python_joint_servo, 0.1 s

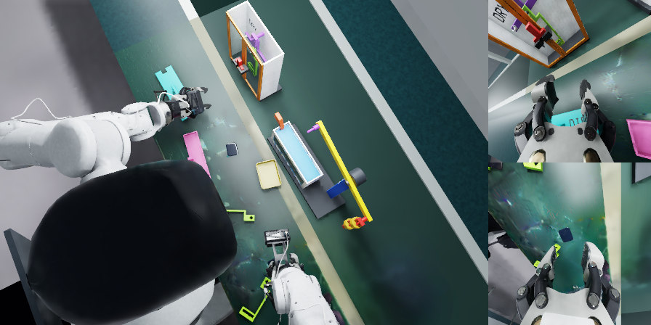R joints 40 -55 -69 -129 -1 9 24, 269 -162 107, 9 24 -97, 95 -32 0, 50. L joints 137 -60 -101 -113 90 10 1, 290 426 89, 91 11 -40, -14 -83 -54, 44. Camera 187 -75 1213, 10 21 -97, 90 -45 0
right.servo_j([0.690, -0.957, -1.204, -2.256, -0.009, 0.154, 0.411])
right.gripper.move(0.050)
left.servo_j([2.391, -1.043, -1.766, -1.971, 1.579, 0.170, 0.016])
left.gripper.move(0.044)

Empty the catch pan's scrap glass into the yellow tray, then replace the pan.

right.gripper.move(0.049)
left.servo_j([2.309, -1.038, -1.665, -1.944, 1.749, 0.255, 0.013])
